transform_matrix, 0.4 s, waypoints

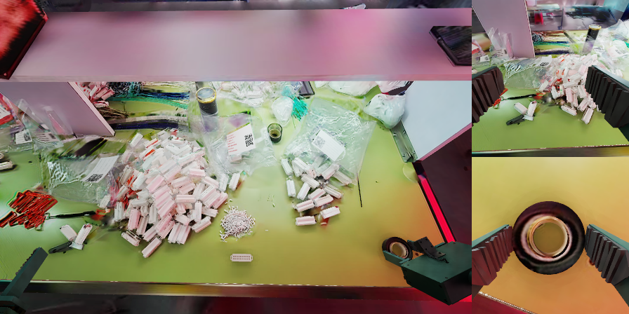R 405 -339 23, 40 16 -90, 36 -93 0, 69. L 356 465 262, 92 -2 -38, -2 -100 -2, 80. Camera 324 83 658, 50 2 -87, 2 -100 -2
right matrix: 0.844 0.359 0.399 0.405 0.324 -0.933 0.156 -0.339 0.429 -0.002 -0.903 0.023; gripper: 0.069
left matrix: 0.383 -0.023 0.924 0.356 -0.023 -1.000 -0.015 0.465 0.924 -0.015 -0.383 0.262; gripper: 0.080

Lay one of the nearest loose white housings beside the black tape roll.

right matrix: 0.845 0.353 0.401 0.405 0.316 -0.936 0.159 -0.339 0.432 -0.007 -0.902 0.028; gripper: 0.080
left matrix: 0.382 -0.023 0.924 0.356 -0.024 -1.000 -0.015 0.465 0.924 -0.016 -0.383 0.262
